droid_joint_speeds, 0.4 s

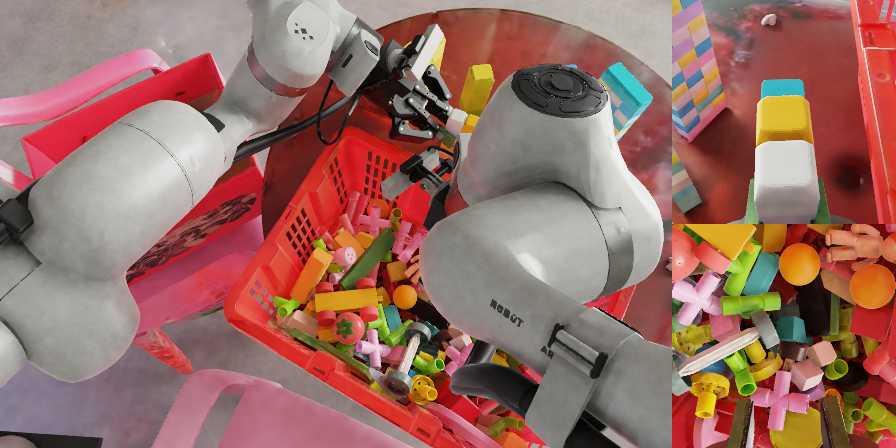R joints 4 -18 36 -144 24 122 -21, 295 -178 211, -16 9 -98, 72 -68 -18, 38. L joints -54 65 34 -54 -96 103 109, 541 -193 175, -33 -81 -49, -93 38 1, 24. Camera 102 -74 878, 37 6 -93, 6 -100 -4

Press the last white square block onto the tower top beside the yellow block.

[0.00, 0.01, 0.15, -0.07, -0.05, -0.02, 0.35, 0.59, 0.00, 0.00, 0.00, 0.00, 0.00, 0.00, 0.00, 1.00]
